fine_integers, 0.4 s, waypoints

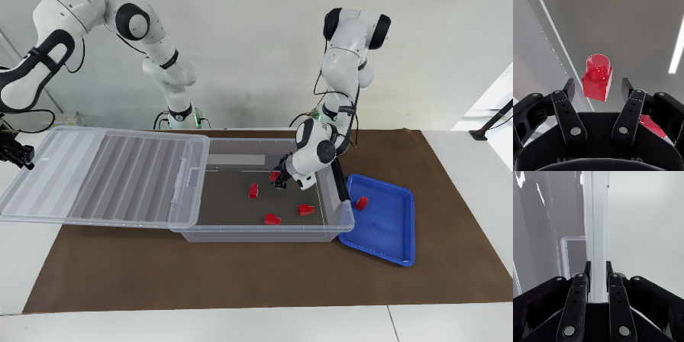R 535 -786 217, 1 -3 -100, -4 -100 3, 21. L 452 55 27, -35 -34 -87, 93 -24 -28, 64. Camera 1050 -68 864, -60 4 -80, 3 100 3
53516,-78554,21728,31096,-581,230,2052,45217,5525,2713,23084,19154,-7860,6437

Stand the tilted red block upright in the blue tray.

53542,-78548,21735,31086,-592,223,1,45120,5771,3092,23068,19144,-7795,2022
